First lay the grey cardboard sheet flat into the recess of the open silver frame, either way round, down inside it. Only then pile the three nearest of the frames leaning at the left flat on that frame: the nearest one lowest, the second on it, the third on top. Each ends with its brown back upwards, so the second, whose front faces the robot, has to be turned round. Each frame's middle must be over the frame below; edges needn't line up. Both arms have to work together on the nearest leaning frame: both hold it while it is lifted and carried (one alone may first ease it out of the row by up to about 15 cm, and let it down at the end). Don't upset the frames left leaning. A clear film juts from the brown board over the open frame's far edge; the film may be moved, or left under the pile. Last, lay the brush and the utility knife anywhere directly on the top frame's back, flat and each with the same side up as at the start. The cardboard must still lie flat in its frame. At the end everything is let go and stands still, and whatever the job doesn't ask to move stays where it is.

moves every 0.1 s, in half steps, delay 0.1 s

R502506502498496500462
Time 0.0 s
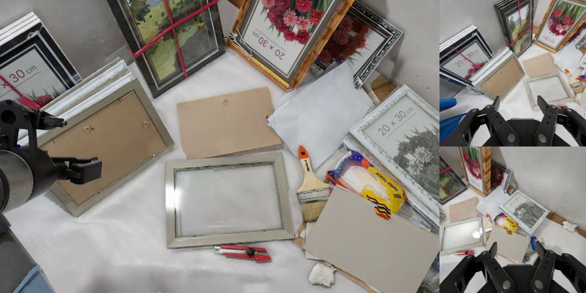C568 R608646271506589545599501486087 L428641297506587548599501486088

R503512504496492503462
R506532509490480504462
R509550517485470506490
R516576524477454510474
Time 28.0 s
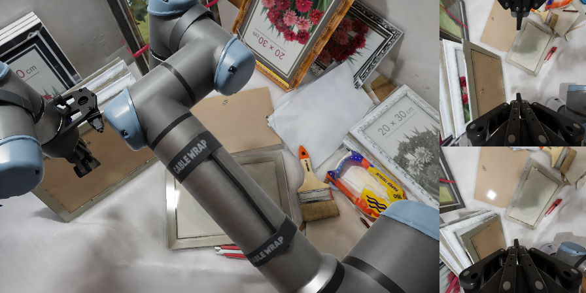C568 R464672327485596478552489415000 L427670304518598495553486416000

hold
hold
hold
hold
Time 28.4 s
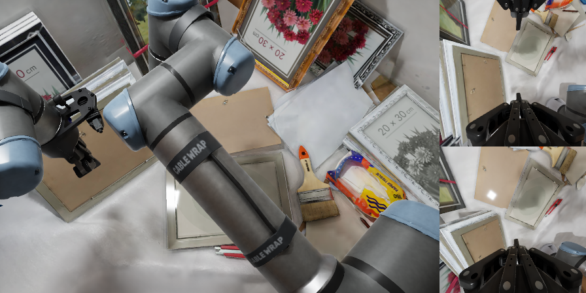C568 R464672327485597478552489415000 L427670304518598495553487416000

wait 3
R508498497503498504540 L490502502498498502530
R515498494507496505540 L478502503498498502530
R534500484516494510540 L447504509498496502530
R553504475525490514540 L417506513498494502529
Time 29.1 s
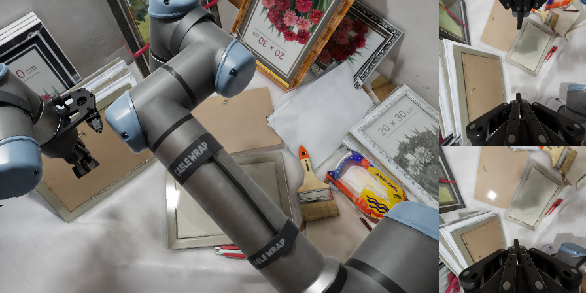C568 R464672326485597479552490415006 L426670304517598495553487416008

R572506468535488519540 L373510518499494504514
R585508460542486524528 L340514524497492505500
R585510460542486524514 L312518526497490505500
R583510460540486522514 L294524529497490505500
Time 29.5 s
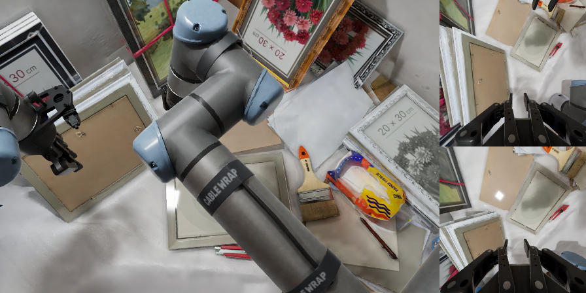C568 R471673323478597491557505418044 L413671306516599495556487418030

R568508469533488517507 L286530530497488505500
R553506475527490514500 L284534529497490505500
R536504484518494509500 L292538527497490505500
R523502490511496506500 L302540526497492505500
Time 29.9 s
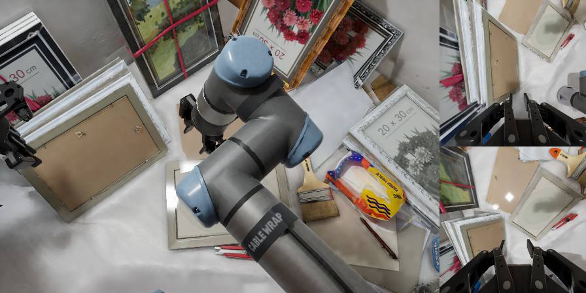C568 R480674319471596504560521423054 L389675310515599495559487421030

R512502496505498503500 L328538524497492505500
R506502499 L349534520498494502500
L385526516
L415520512
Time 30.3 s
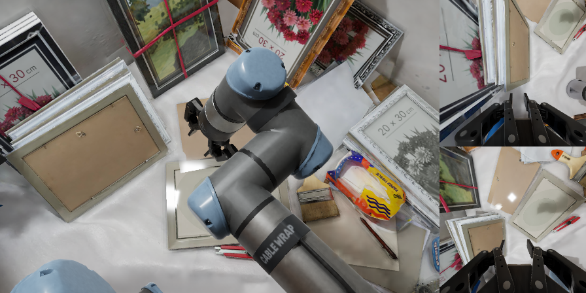C568 R482674318469595506560525424054 L365679313513599494562487423030

L444514507
L466508503
L482506503
L490502502
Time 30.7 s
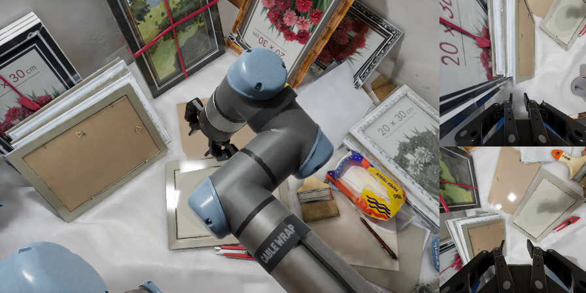C568 R482674318469595506560525424054 L359681314513599494563487423030

L494502501
L496502501
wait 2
L503508506498500502500
L509516509
L526536520496500501500
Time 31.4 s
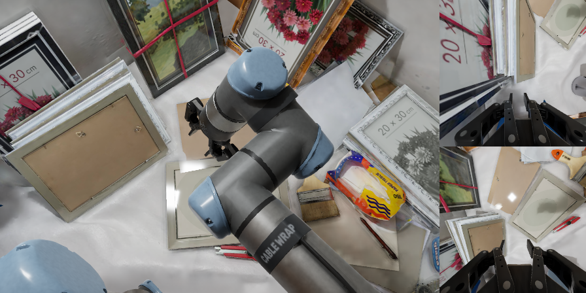C568 R482674318469595506560525424054 L359681314513599494563487423030

L541556528
L541568526
L538574520
L528572510
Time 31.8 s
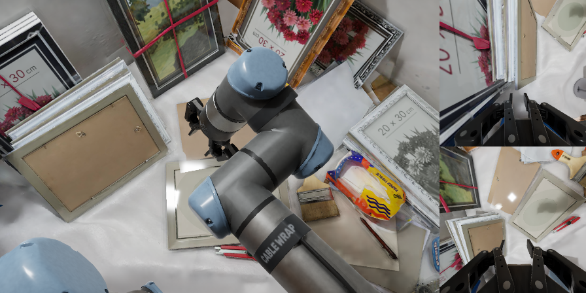C568 R482674318469595506560525424054 L362686317513599493563487423030

L521568503
L517558495
L515550490
L521532480
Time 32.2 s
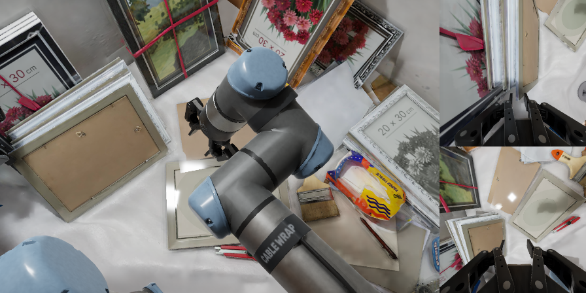C568 R482674318469595506560525424054 L365694317513599493563486423030

L526518474
L536504470
L542496469
L556494485
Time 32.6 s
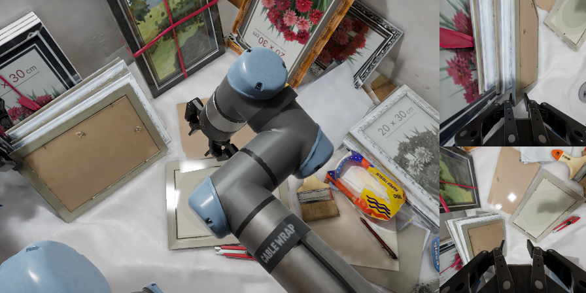C568 R482674318469595506560525424054 L368697314513599492563486424030

L571492501
L587490514
L599486523
L612480517
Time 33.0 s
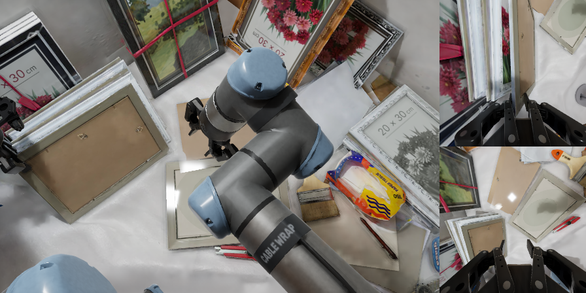C568 R482674318469595506560525424054 L374697314512599492563486424030

L621474509504498497500
L626466490506498497500
L630462475508498497500
L629462457510500498500
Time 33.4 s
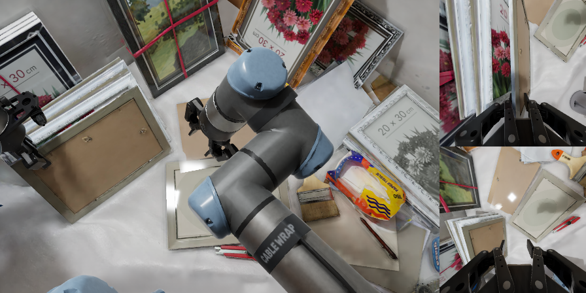C568 R482674318469595506560525424054 L388694315513599493563487424030

L629464443514500498500
L616472439518500501500
L604482441523500504500
L580492453524500508470
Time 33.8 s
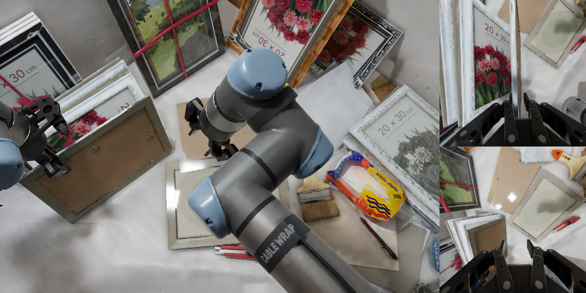C568 R482674318469595506560525424054 L403689309513599498563491423030

L557498467524500508470
L537502478517500507470
L522502488511500504490
L513502494506500501486
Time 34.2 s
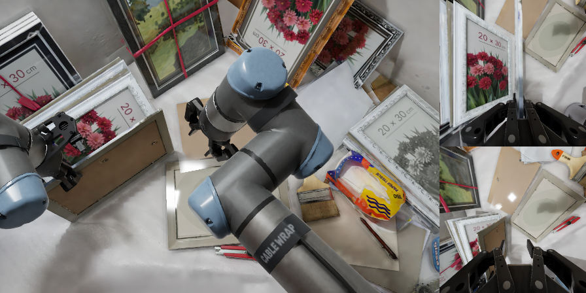C568 R482674318469595506560525424054 L410689304509599508563501423014

L510500496504500499486
L506500499502500500486
L506500499
L504500499
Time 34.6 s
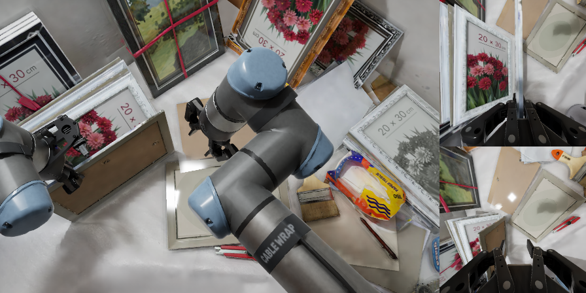C568 R482674318469595506560525424054 L411689304509599510564502423014

L504500499
L504500499
L504500499
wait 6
R492498503
R483498507498500498500
R458498515493500495500
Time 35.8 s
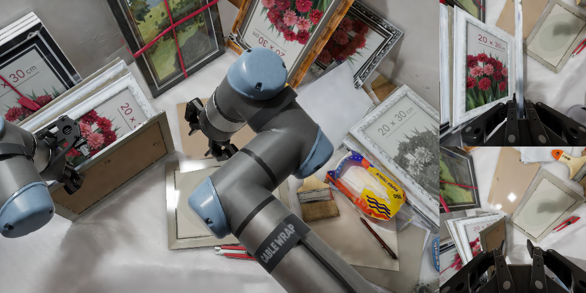C568 R482674318469595506560525424054 L411689304509599510564502423014

R435500523491500493500
R400500534484498490500
R373500545480498487500
R354500552477498485500
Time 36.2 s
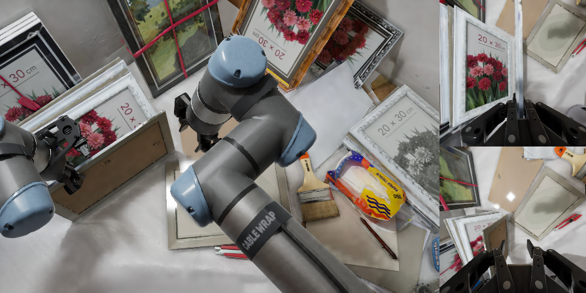C568 R475674321471596503561520423054 L411689304509599510564502423014

R343500556475498486500
R354508550477498485500
R366516546480498487500
R398542535484498490476
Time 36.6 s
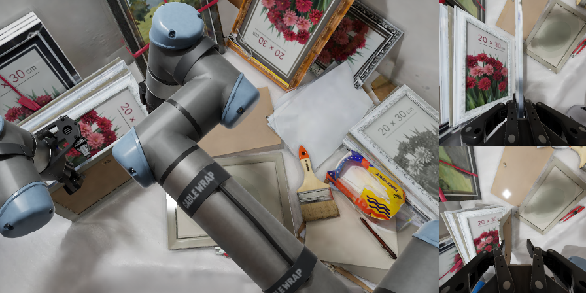C568 R455674328478597492563508423054 L411689304509599510564502423014

R425566524489498494476
R452582516493498495476
R469590511
R483578507498500498486
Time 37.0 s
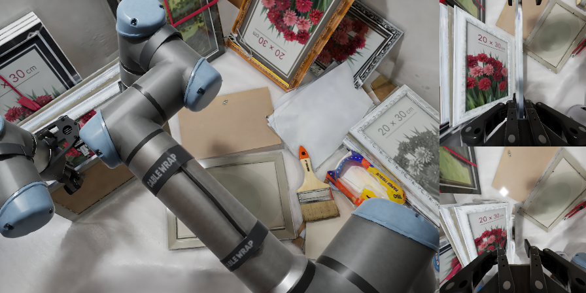C568 R446681331481597488563503423030 L411689304509599510564502423014

R488566504
R494548501498500500470
R496530501500500500470
R498518500500500500470
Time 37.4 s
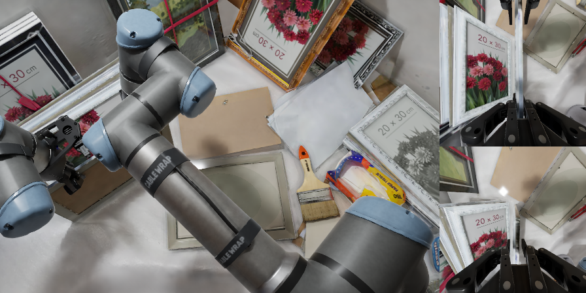C568 R445687332481597487563502423030 L411689304509599510564502423014

R498512500
R500506500500500500481
R500506498500500500485
R500506498500500500485
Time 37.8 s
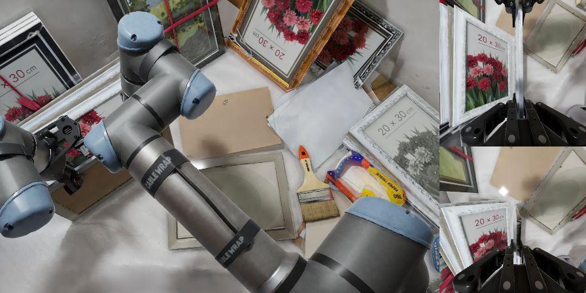C568 R445689332481597487563503423015 L411689304509599510564502423014

R500506498500500500485
R500506498
R500506498
R497496496 L496490499
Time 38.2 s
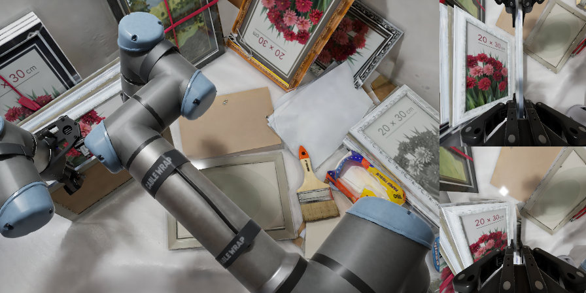C568 R445689332480597488563503423015 L411689304509599510564502423014

R495484495 L495478497
R493476493 L493470497
R491466493 L491462497
R493472495 L492468499
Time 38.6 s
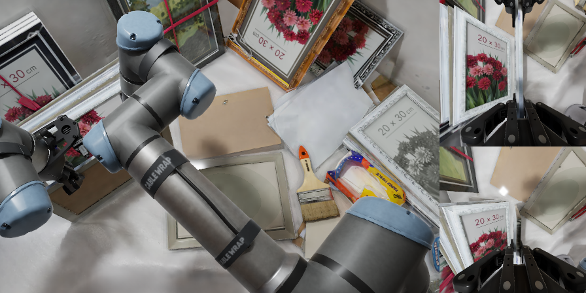C568 R445687332481597487563503423015 L411687303509599509564501423014

R493482497 L492476499
R495490497 L494484501
R496496499 L496490501
L496494501
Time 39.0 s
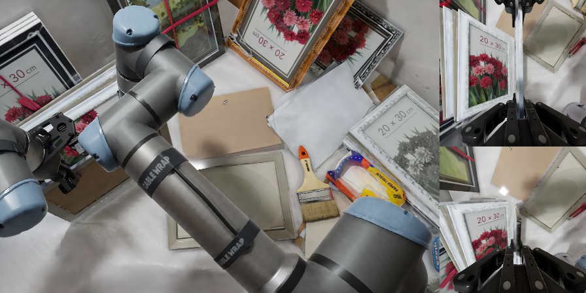C568 R444684331481597488563503423015 L411685303509599509563501423014

L496496503
L496496503
L496496503
R498490498 L496486501
R498480498 L496476501
R497454496 L496450499
R499430494 L498426498
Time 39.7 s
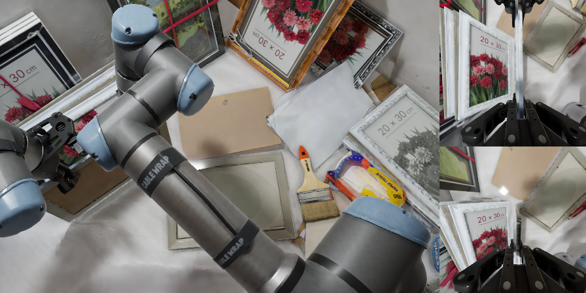C568 R444683331481597487563503423015 L411683303509599509564501423014

R511422492496502499490 L508416499498502498490
R525420490493504497490 L518414499496504499490
R560438484487512494490 L547430501489512496490
R594458479480518491490 L573446502483518493490
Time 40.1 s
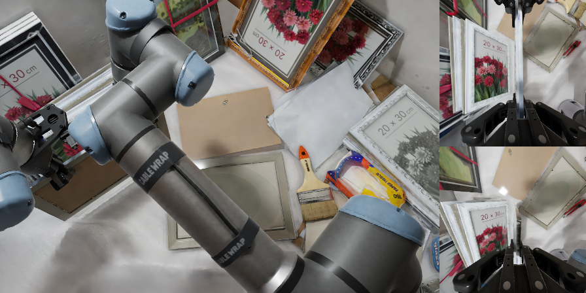C568 R445675331481597487563501422015 L412675302510599508563500422014

R637478470472526488490 L610466507472526488490
R672488460463534486490 L639478508463534486490
R697504454459540482490 L662496511459540482490
R711514450454542481490 L676508512454542481490
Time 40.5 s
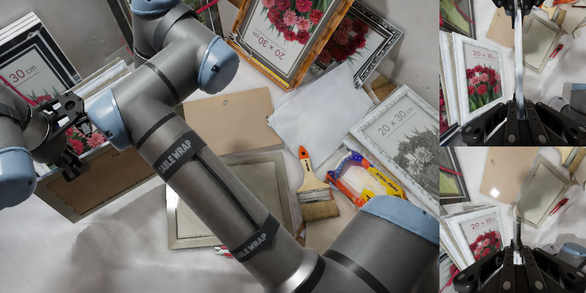C568 R460672328484596478555490417015 L424670303515599497555489417015

R715528449454544481490 L680526514454544481490
R715538449454544479490 L685540515454544481490
R711550450454544481490 L683556517454544481490
R705558451454544481490 L681566518454542481490
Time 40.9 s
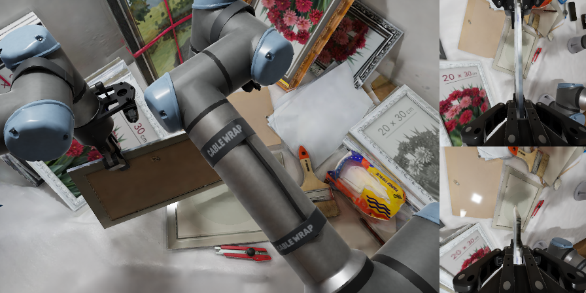C568 R485675322487592463538470413015 L445672305520595475538469413015

R695560453456542481490 L673574519456540481490
R685562456459540482490 L669576518459540482490
R660564462463534484490 L645580517463534484490
R636568466468530487490 L624584515468530487490
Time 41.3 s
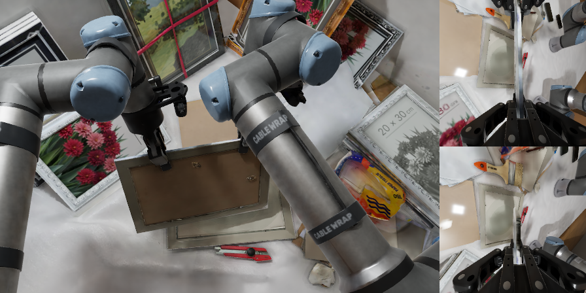C568 R508683317486585449519451415015 L466681307522586455520451415015

R599568476476522490490 L591582512476522490490
R572568482483518493490 L566580510483518493490
R547556488489512496490 L542566509489512496490
R531548493491508497490 L528556508493508497490
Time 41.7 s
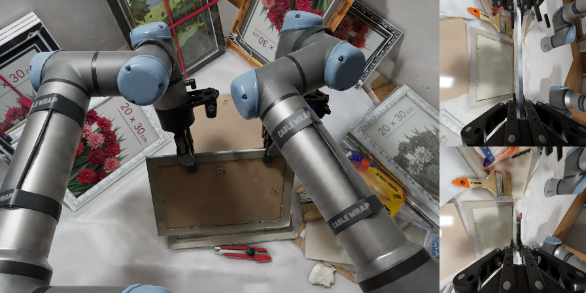C568 R522692314485579440508441420015 L479691308520579442508440420015

R519532495496506499490 L515538508496504499490
R512520496 L509524505
R506512497 L503514504
R504506499 L501508504
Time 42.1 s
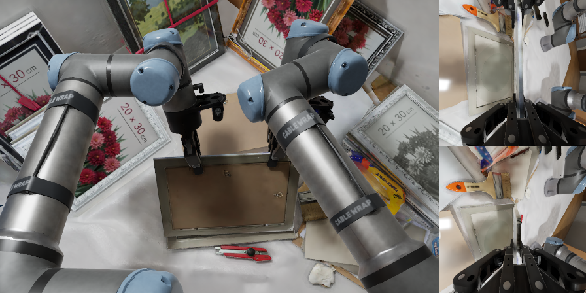C568 R524695313484578439506439421015 L481695309520578441506439421015

R502504500 L500506502
L500504502
hold
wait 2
R503506504498500500530 L499506508494504503531
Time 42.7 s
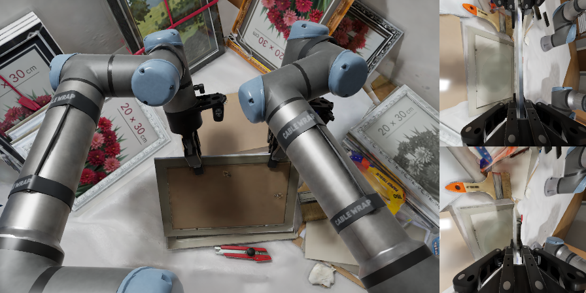C568 R525696313484578439505439421015 L481696309520578441506439421014

R501512508498500500530 L498510514490506504531
R500530524492500499530 L495528531479508505531
R496546539486498498530 L493544548469508507531
R496574561484500499524 L491572568465510508520
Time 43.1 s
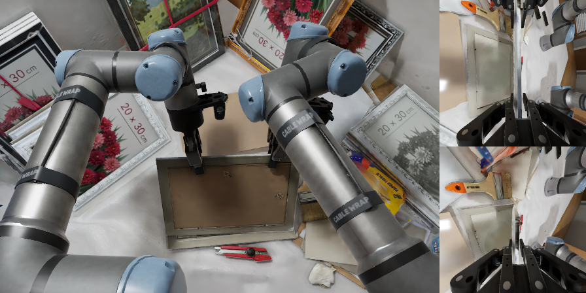C568 R525698314484577438505438422029 L481697310518576437505435424033

R494596578482500499508 L490594587465510508500
R493618584486500500500 L490616591473508506500
R494632586490500500500 L490632591483506505500
R494636578 L491636580490504502500
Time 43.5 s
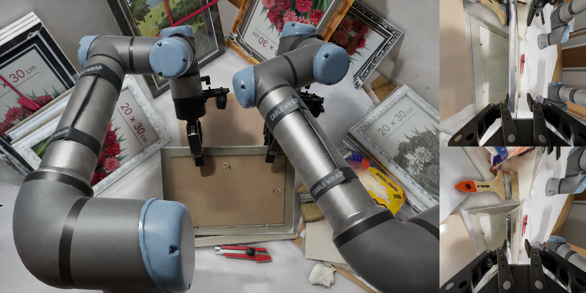C568 R524710324484572433505432426045 L481710321513566426505425434045

R495634568 L493634570494502501500
R497622557 L493622558
R497608547 L493608548
R498580549 L492580550
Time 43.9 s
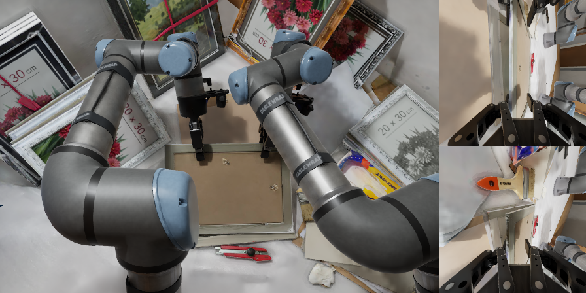C568 R523724331484571432504431428045 L480723328513564424504423436045

R497556555 L493556556
R498524561 L492524562
R496498563 L492498564
R500472551502496502500 L488472553503500504500
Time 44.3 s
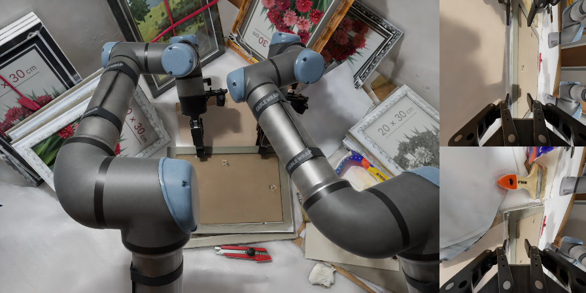C568 R523732338484571432504431428045 L480731335513564424504423436045

R504452536505496503500 L484454539505500505500
R513428516511490508505 L471432521512498512460
R518408501516486512505 L461416508517496518460
R531374489523478519505 L443382499529492528460
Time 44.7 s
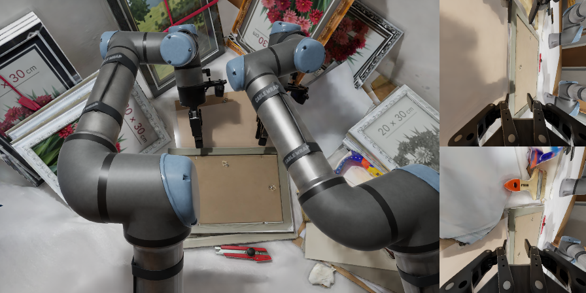C568 R523727342484572432507433426045 L478727339512565425506424435045

R537342480532470523505 L428358493536490535490
R553324467541462530500 L408340482545488543471
R566314455548454535500 L390328473551484551486
R583326438557446539500 L366340450558482558495
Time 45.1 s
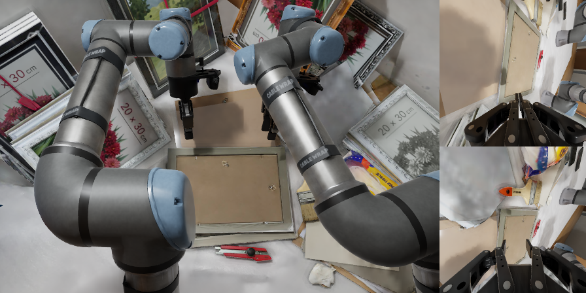C568 R527711340484578440521443421050 L471712339505576435518435426005

R597340424564440544500 L345356432563480563495
R611370407571434549500 L325394404567480566500
R623394395575430553500 L307426383570478568500
R630416386578428556500 L296452366572478570500
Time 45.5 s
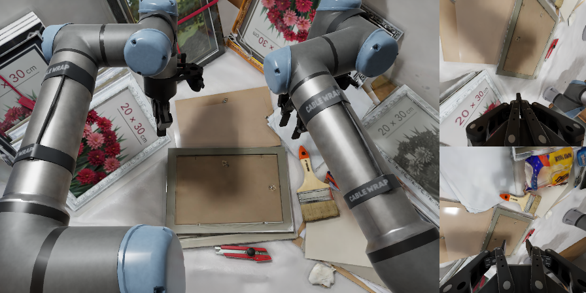C568 R538691332481588457548470418050 L454694332488589455537462415000

R633428380580426556500 L291470355572478570500
R634434377580426558500 L288480350572478571500
R634438375582424558500 L287484346572476571500
R632440376582426558500 L289488345572476571500
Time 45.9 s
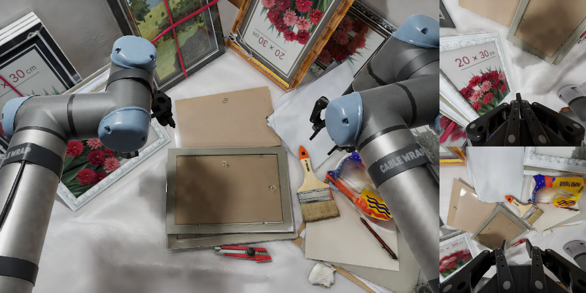C568 R554682318468592479574510433050 L429690315465592481550501413000

R630440378582426556500 L291488347570476570500
R619444386575432553500 L309506367568478568500
R611448395570438547500 L323524382565478565500
R593454412559448541500 L355554418560480561500
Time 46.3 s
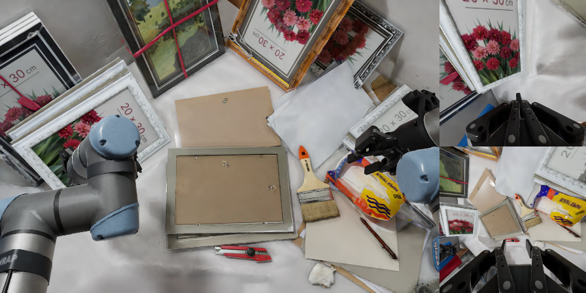C568 R572674302448585497582549471050 L401690297438578505551544426000

R579460425550456535500 L380580444556482556500
R558470444539466526500 L412588470546484547500
R544476457529476518500 L433592484539486540500
R528484473518484511500 L452578491529488532500
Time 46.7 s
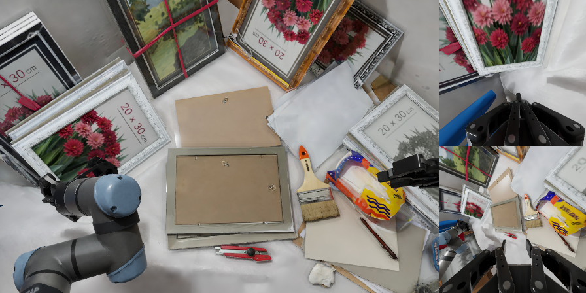C568 R581670294436577503577564497050 L388700292422561515543569442000

R516490483511490506500 L467562495522492523500
R509494491507494503500 L481538495514494514500
R503496495 L487522496508496509500
R501498496 L493510497505498505500
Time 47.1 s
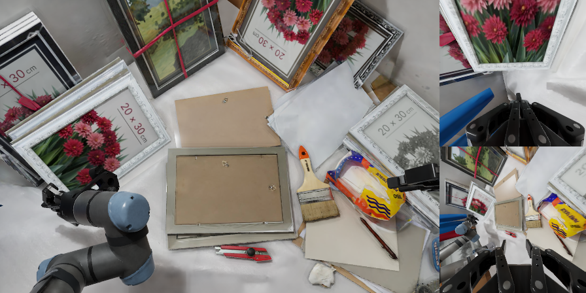C568 R582669292434575504575566502050 L385707292417553518539577449000

L495504497
L498500498
hold
hold
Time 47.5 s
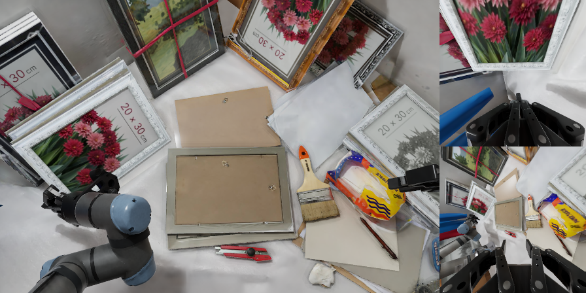C568 R583669292434575504575566503050 L384708292416552518538578451000

hold
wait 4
L493506505
L485514510
L468534527500498500500
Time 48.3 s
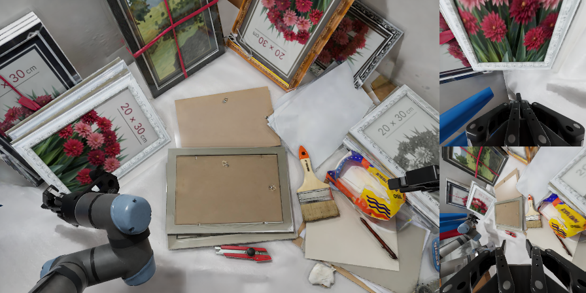C568 R583669292434575504575566503050 L384708292416551518538579451000

L450550544
L442564556
L437570563500498500500
L443566562
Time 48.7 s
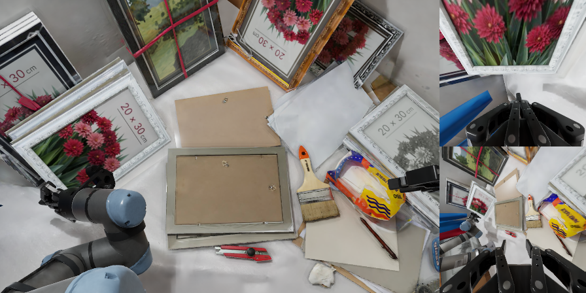C568 R583669292434575504575566503050 L379712296416551517538579451000

L453560558
L478544552
L499530545
L516516536
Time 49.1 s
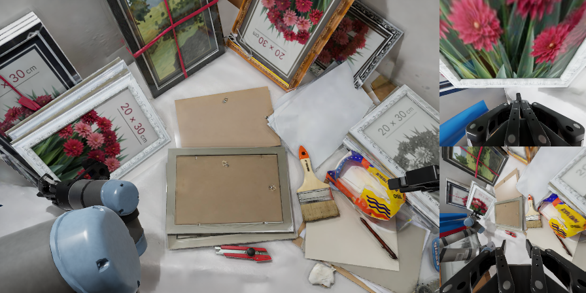C568 R583669292434575504575566503050 L373719303415551516538579451000

L528504526
L533496519
L537492514
L538486512
